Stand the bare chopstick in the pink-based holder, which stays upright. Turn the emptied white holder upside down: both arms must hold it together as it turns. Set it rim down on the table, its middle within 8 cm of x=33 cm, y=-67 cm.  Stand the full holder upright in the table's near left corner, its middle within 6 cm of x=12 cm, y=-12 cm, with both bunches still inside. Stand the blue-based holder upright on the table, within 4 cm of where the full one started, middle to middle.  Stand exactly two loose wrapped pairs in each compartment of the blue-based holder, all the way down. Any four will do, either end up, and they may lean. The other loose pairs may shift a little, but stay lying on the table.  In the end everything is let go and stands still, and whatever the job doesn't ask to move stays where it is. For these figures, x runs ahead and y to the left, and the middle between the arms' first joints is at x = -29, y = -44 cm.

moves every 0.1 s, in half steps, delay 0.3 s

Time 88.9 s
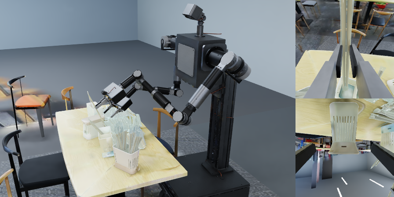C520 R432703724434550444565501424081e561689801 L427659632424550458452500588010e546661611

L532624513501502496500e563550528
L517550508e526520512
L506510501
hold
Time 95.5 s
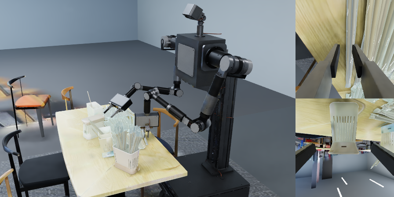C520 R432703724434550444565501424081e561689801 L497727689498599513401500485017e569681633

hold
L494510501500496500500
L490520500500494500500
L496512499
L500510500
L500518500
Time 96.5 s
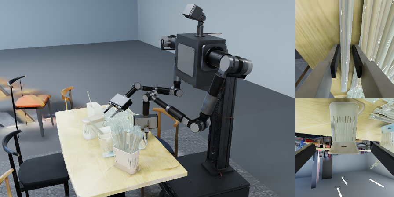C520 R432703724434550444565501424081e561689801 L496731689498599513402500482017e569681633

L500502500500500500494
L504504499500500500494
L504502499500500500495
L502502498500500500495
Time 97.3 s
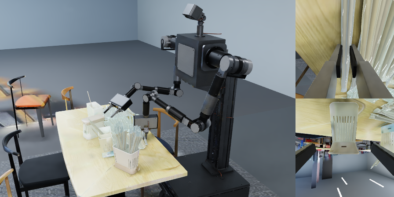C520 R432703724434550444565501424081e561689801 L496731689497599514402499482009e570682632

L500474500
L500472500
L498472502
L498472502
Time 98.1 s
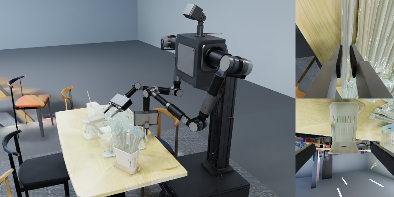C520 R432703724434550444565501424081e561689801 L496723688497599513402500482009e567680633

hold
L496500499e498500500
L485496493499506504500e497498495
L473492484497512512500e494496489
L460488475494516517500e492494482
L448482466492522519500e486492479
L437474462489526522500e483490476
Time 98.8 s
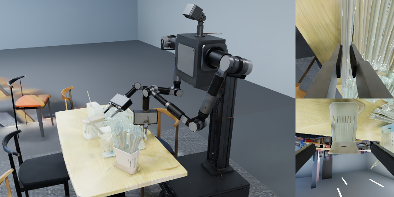C520 R432703724434550444565501424081e561689801 L493722687494599512401496487009e566680632

L430468456486530526500e482488471
L425462451483534529500e481486465
L420454446481536531500e481484463
L416444443477538532500e477482462
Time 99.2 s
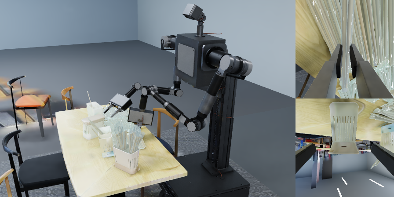C520 R432703724434550444565501424081e561689801 L480716679479598507403479509009e563678627

L415436440472538533500e477480462
L415430439468538532500e476478462
L419424441465538529500e476476462
L423416442463538529500e477474462
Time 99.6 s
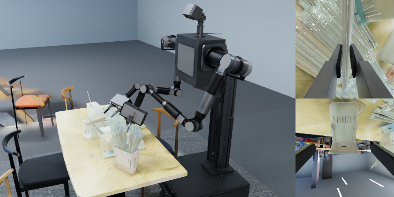C520 R432703724434550444565501424081e561689801 L461704667457590500418461542009e559674619

L428412445461536528500e480474461
L434412447459534528500e482474461
L441412450460532526500e483476464
L450414456460526522500e484476468
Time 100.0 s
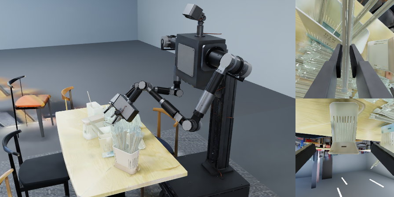C520 R432703724434550444565501424081e561689801 L444686654437577492445462574009e554669611

L457418462463522519500e484476472
L464426470466520517500e487478475
L471436473470516514500e491482477
L478450479477514511500e494486482
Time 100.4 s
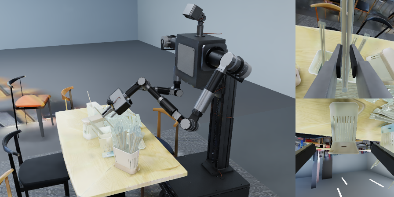C520 R432703724434550444565501424081e561689801 L433668645422561487469481593009e551664604

L485462486484510509500e497490487
L492480490489504504500e495494493
L497492497e498498500
hold
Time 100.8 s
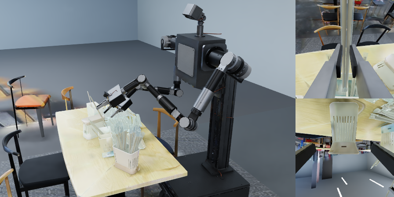C520 R432703724434550444565501424081e561689801 L428656641416552485481496598009e549661600

hold
hold
hold
L498546498502498500500e523524509
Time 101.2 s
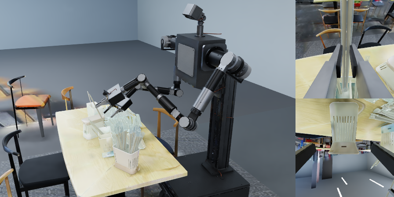C520 R432703724434550444565501424081e561689801 L427655640415550485481498598009e552663601

L501650496e572572526
L521734507e610598540
L536702514499500496500e595574535
L525594509e544532516
L505516503
hold
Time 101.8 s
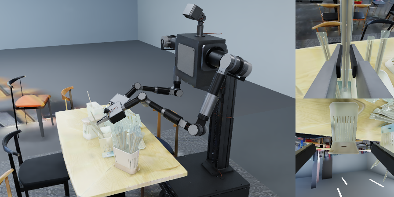C520 R432703724434550444565501424081e561689801 L430692641415550484481499598009e563674605

hold
hold
L500500500500502500514
L500500500500500500508
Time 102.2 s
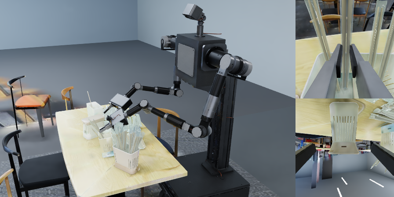C520 R432703724434550444565501424081e561689801 L431694642415551484481499598009e568677607

hold
hold
hold
hold
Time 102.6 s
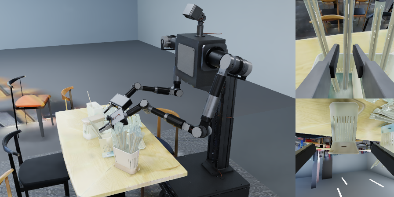C520 R432703724434550444565501424081e561689801 L430694642415550485481498598017e568677607

hold
L510492502500500500540
L518484502500500500540
L520482502500502500539
L520484502500502500525e522518521
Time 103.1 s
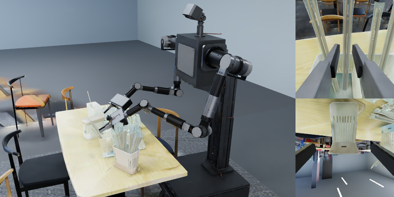C520 R432703724434550444565501424081e561689801 L431693642415550484480498598044e568677607

L521484505500500500505e524520530
L513492505
L510488502
L518486502
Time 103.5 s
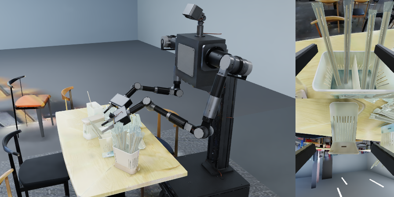C520 R432703724434550444565501424081e561689801 L436689643415550485481498598082e571679608

L521482505e518512520
L521482505e519514525
L521484507
L512492503
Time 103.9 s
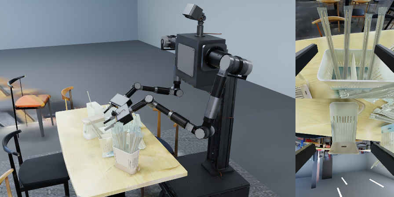C520 R432703724434550444565501424081e561689801 L439686643415550485482499598082e573680610

hold
hold
hold
L493476503502502502500e486490489
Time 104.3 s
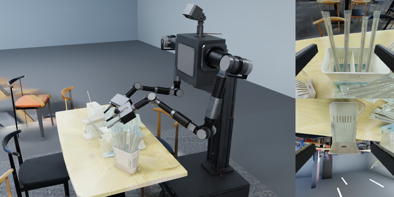C520 R432703724434550444565501424081e561689801 L442684644415550485481498598082e574681612

L486418507501506504500e447464460
L484358515501510506500e409430429
L496328520497514505500e392400411
L514336519491516504500e397384410
L522366513489514502500e420390425
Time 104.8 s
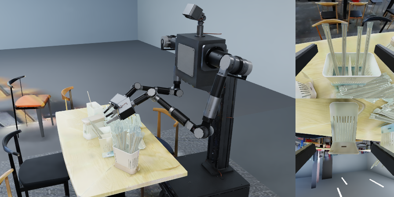C520 R432703724434550444565501424081e561689801 L440668646414549489485496599082e565673604

L520420504490508500500e453424455
L506466501e483470482
L500494502
hold
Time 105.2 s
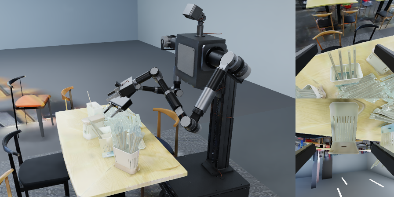C520 R432703724434550444565501424081e561689801 L444640649412548494495503600082e549655590

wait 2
L499502494e503502497
L497506477499498496500e507504495
L491510455498496491500e509506496
L488514434496494489500e514510493
L488522413495494487500e518512492
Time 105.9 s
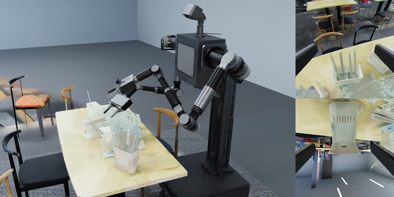C520 R432703724434550444565501424081e561689801 L444641647413549493495504600082e548653588

L490528395496494483500e523516491
L495532382498492481500e524516493
L503538376501494478500e526518491
L514546368501496476500e528518492
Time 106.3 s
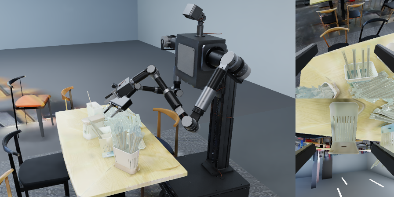C520 R432703724434550444565501424081e561689801 L441645629419558488492509599082e552655587

L524548364503498476500e532522493
L533552366507500477500e534522493
L545554371511502480500e538522494
L555554377512504482500e540524496
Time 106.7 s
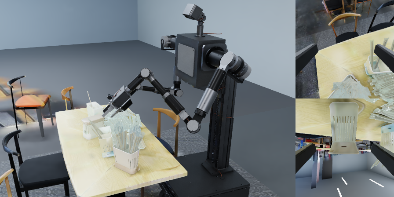C520 R432703724434550444565501424081e561689801 L444655601432572487492510599082e558659585

L560552384515506487500e539524498
L566550394516508491500e539522498
L570548403517508496500e539522500
L570542415518510500500e536520502
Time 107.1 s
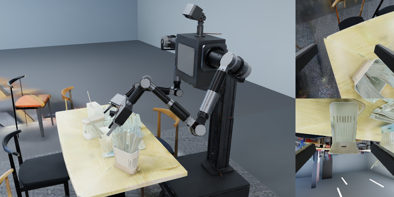C520 R432703724434550444565501424081e561689801 L455667575442581497498502600082e566664585

L570536425516510503500e532518503
L567530435515508507500e530516504
L563524444512506509500e528514504
L555518453510506510500e524512503
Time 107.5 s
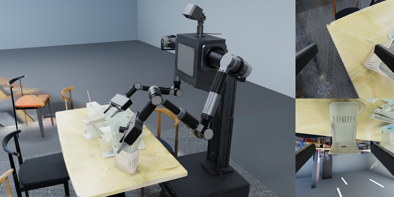C520 R432703724434550444565501424081e561689801 L470676557443581512507490599082e574668585

L547514463508506510500e520510504
L539510470507504508500e514508503
L529506478505502507500e512506503
L515504487e508504502
